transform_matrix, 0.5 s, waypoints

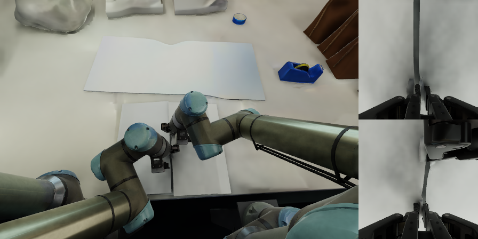R 381 16 43, 14 22 -97, 0 98 22, 9. L 290 40 38, 14 -21 -97, 0 98 -21, 9. Camera 81 24 743, 46 -5 -89, -6 -100 3
right matrix: -0.990 -0.004 0.139 0.381 0.027 0.976 0.217 0.016 -0.137 0.219 -0.966 0.043; gripper: 0.009
left matrix: -0.991 0.002 0.137 0.290 -0.028 0.977 -0.213 0.040 -0.134 -0.215 -0.967 0.038; gripper: 0.009

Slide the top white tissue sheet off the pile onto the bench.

right matrix: -0.990 -0.004 0.140 0.381 0.027 0.976 0.216 0.017 -0.138 0.218 -0.966 0.041; gripper: 0.000
left matrix: -0.991 0.002 0.137 0.290 -0.028 0.977 -0.212 0.040 -0.134 -0.214 -0.968 0.036; gripper: 0.000
